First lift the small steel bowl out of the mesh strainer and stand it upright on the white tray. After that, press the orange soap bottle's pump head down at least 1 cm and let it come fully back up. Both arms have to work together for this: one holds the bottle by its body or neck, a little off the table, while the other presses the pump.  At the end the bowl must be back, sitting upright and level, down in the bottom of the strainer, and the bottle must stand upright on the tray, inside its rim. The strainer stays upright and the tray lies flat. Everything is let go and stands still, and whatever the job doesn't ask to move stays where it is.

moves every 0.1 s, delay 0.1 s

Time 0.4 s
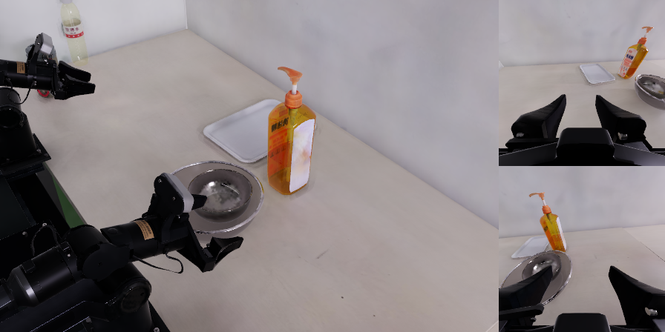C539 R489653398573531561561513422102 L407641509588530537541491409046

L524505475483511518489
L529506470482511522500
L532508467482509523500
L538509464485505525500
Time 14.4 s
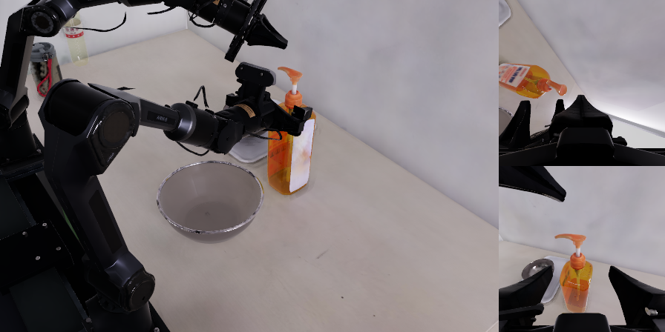C539 R520633459555524580582501443102 L516605478590544497544410501000

hold
hold
hold
R504501508
R509504516
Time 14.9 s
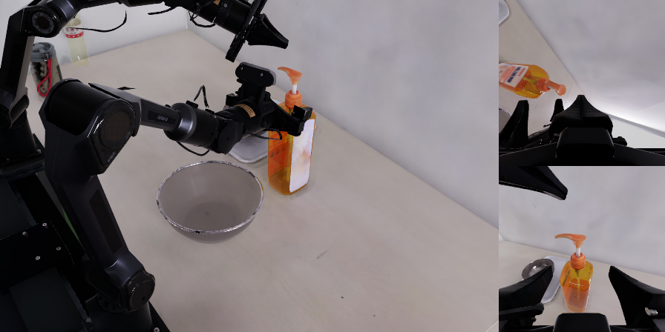C539 R520634460555524580583501444102 L516604478590543497543410501000

R512506523500500499467
R514506525500500499467
R515504525501500499481
R516502524
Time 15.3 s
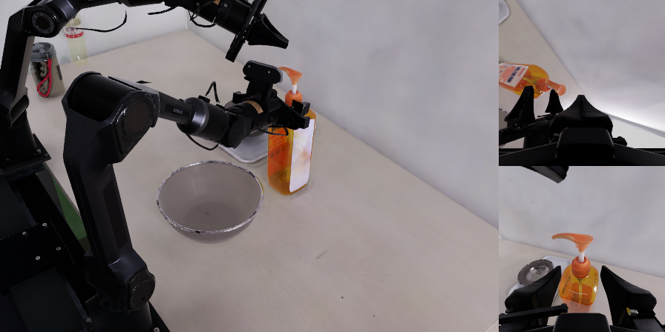C539 R524637468553526580583500445070 L516604478590543497543410501000

R511500515
R506498507
R502496501502500499460
R502495500502500499460
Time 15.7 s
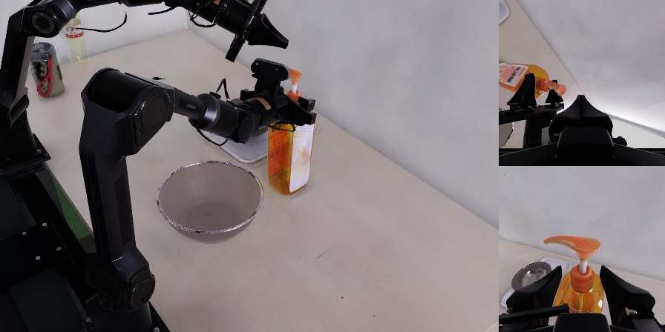C539 R526638472553526581583500445062 L516604478590543497543410501000

R501495500502500499460
R500497500501500499464
R500497500501500499466
R501497500501500500466
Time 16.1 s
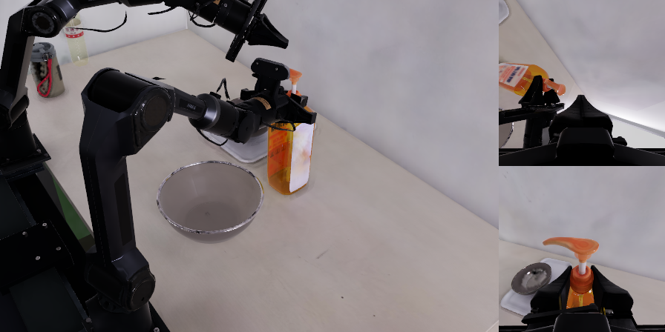C539 R526638472553525581583500445034 L516604478590543497543410501000

R500497500501500500466
R500497500
R500497501
R500498501
R500498501
R500498500
R500498500
R500498501
R500498500
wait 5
R500492500
R500486500
R500478500
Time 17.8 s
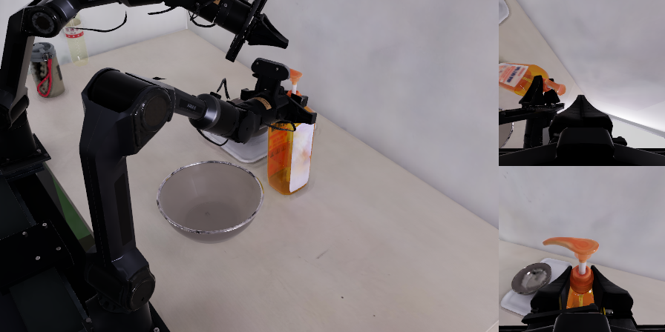C539 R527638472553526581583501445034 L516604478590543497543410501000

R500471500
R499466500
R499460500503500497490
R500461501504500495490
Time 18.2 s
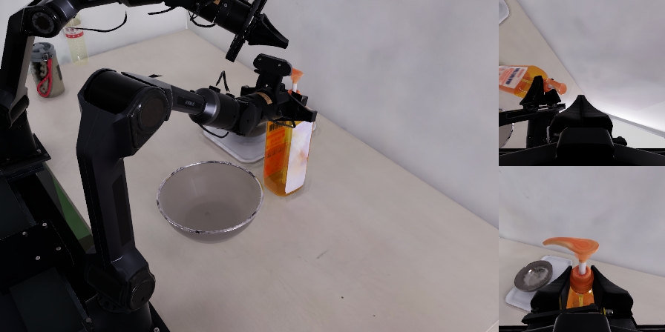C539 R526637472552533579583502444034 L516604478590543497543410501000

R501463502506500494490
R501463502507500493490
R501463502507500493490
R501464502507500493490
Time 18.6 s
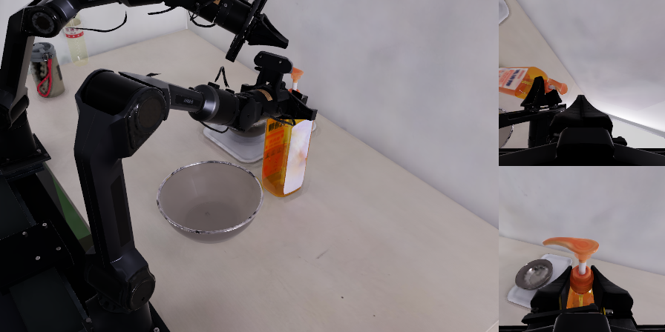C539 R526637471552534578583502444034 L516604478590543497543410501000

R501464502507499493490
R501468502507499494490
R501477501505500496490
R500488501503500497490
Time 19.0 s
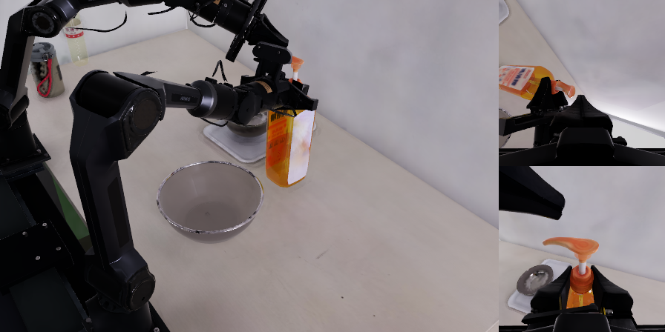C539 R526630472553528580583501445034 L516604478590543497543410501000

R500497501
hold
R500502500
R500502500
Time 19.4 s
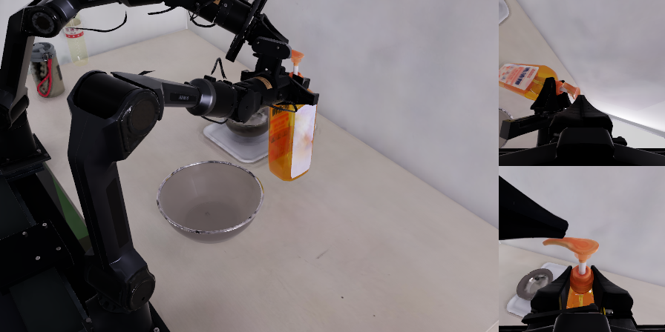C539 R527628472554526580583500444034 L516604478590543497543410501000

R500503500
R500502500
R500503500
R500503500
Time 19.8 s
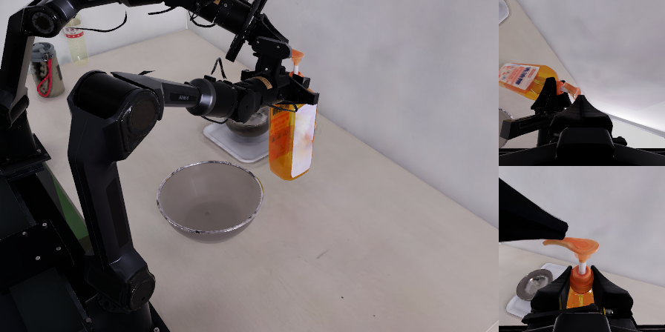C539 R527627472554525580583500444034 L516604478590543497543410501000

R500503500
R500503500
R500503500 L503500500501504499500
R500502500 L506499500502508499500
L510498500504513499500
L513499503505516499500
L512504504505516500500
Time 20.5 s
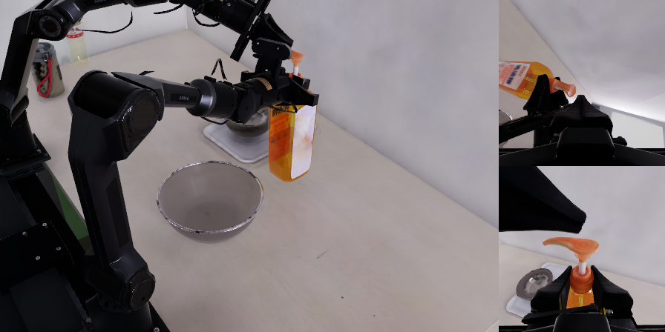C539 R527628472554526580583500444034 L520603476590541486541409494000

L510509503505515501500
L505515501503510501500
L501518501502506501500
L500519502
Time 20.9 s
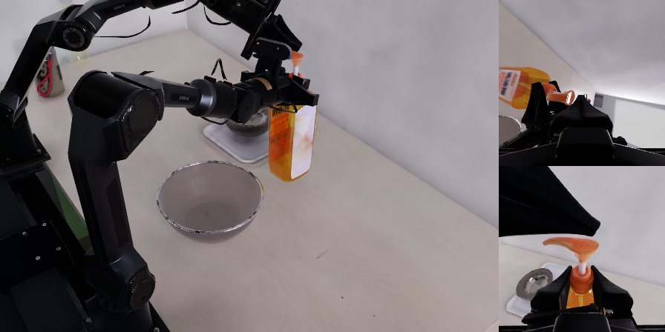C539 R527628472554526580583500444034 L523606476588542477540409487000

L499515504
L499513505
R500497500 L499516505
R500496500 L499514505
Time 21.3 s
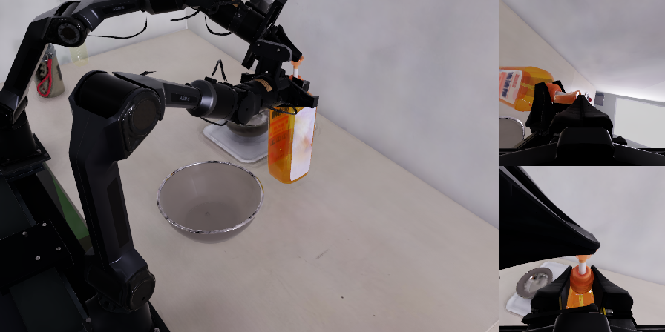C539 R527629472554527580583500444034 L524610476588540475538408486000

R500496500 L499513504
R500495500 L498512504502500503500
R500495500 L498512504502500503500
R500495500 L498512504501500503500
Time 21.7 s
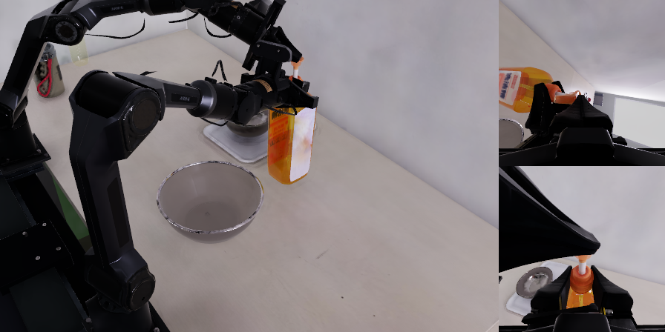C539 R527630472553527580583500444034 L524610476589539475537408487000

R500496500 L498512504502500503500
R500496500 L499512504501500503500
R500496500 L499510503501500503500
R500496500 L500508503
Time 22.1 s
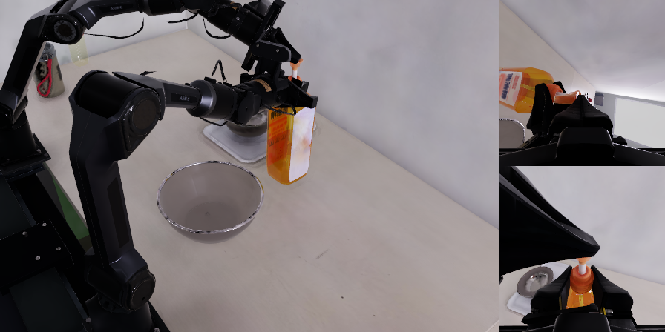C539 R526630472553527580583500445034 L523611476588540475538408486000

R501496500 L500506503
R501496500 L500506502
R501496500 L500505502
R501496500 L500504502
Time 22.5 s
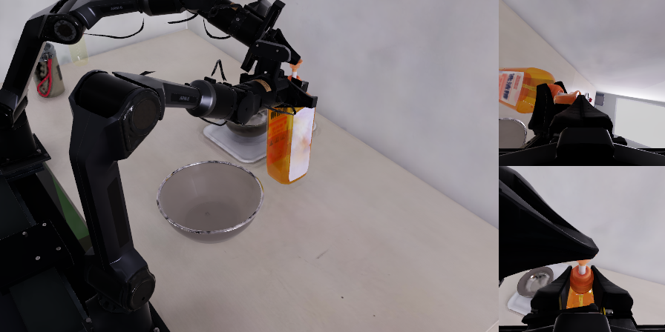C539 R526630473553527580583500445034 L523612476588541475538409486000

R501496500 L500504501
R501497500 L500503501
R501497500 L501502500
R501498500 L501502500
R500498499
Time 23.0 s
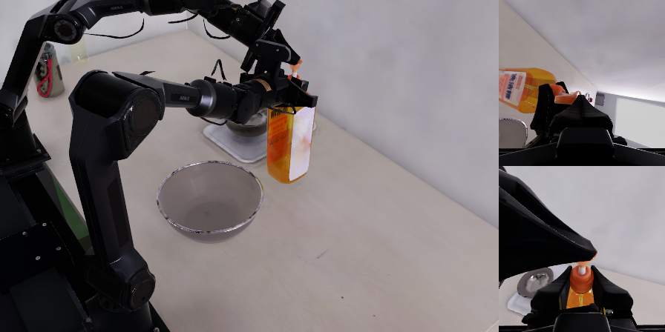C539 R526629473553527580583500445034 L523612477588541475539409486000

hold
hold
hold
hold
